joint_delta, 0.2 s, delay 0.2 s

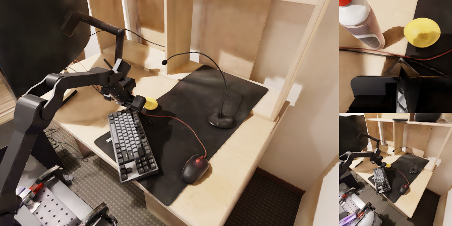R joints 10 140 116 -37 2 3, 576 100 50, 47 6 -88, 13 -99 0, 0. Camera 87 -459 638, 61 44 -66, 58 -82 0

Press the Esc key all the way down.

R499486509470501502500
